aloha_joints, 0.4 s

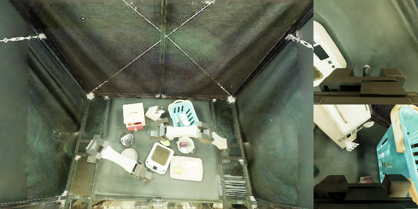R joints -11 132 105 -72 36 69, 107 -80 24, 57 -18 -80, 19 -92 34, 35. L joints -20 117 85 -59 0 23, -128 156 25, 1 2 -100, -66 75 1, 20. Camera -238 15 1235, 43 0 -90, 0 -100 0
[-0.347, 2.048, 1.481, -1.032, -0.001, 0.402, 0.26, -0.201, 2.303, 1.837, -1.252, 0.631, 1.208, 0.48]

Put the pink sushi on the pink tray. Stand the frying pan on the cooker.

[-0.346, 2.005, 1.607, -1.202, 0.002, 0.402, 0.00, -0.200, 2.274, 1.960, -1.403, 0.632, 1.207, 0.00]
